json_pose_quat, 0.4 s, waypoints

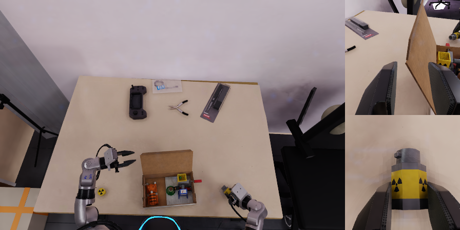R 255 -299 31, 48 51 -71, 73 -69 0, 30. L 342 144 223, 33 -93 -17, -94 -33 -3, 30. Camera 67 -23 1098, 48 1 -87, 5 -100 2
{"right": {"position": [0.255, -0.299, 0.031], "rotation": [0.153, -0.849, -0.365, -0.349], "gripper": 0.030}, "left": {"position": [0.342, 0.144, 0.223], "rotation": [0.362, 0.618, -0.452, 0.531], "gripper": 0.030}}

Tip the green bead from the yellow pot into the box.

{"right": {"position": [0.254, -0.298, 0.032], "rotation": [0.155, -0.849, -0.366, -0.349], "gripper": 0.015}, "left": {"position": [0.345, 0.140, 0.228], "rotation": [0.363, 0.609, -0.462, 0.532]}}
